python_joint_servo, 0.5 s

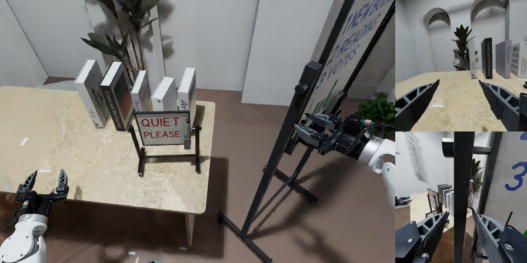R joints -55 -39 71 -87 48 24 44, 576 -189 358, 62 77 -18, 78 -63 1, 45. L joints 102 -59 -119 -66 -29 -21 -22, 430 609 125, 97 24 3, 25 -96 -11, 78. Camera 79 38 852, 64 9 -76, 14 -99 0
right.servo_j([-0.967, -0.679, 1.235, -1.518, 0.844, 0.413, 0.767])
right.gripper.move(0.045)
left.servo_j([1.785, -1.024, -2.081, -1.154, -0.515, -0.363, -0.388])
left.gripper.move(0.078)

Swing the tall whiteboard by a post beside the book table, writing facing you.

right.servo_j([-0.887, -0.769, 1.167, -1.454, 0.797, 0.419, 0.747])
right.gripper.move(0.000)
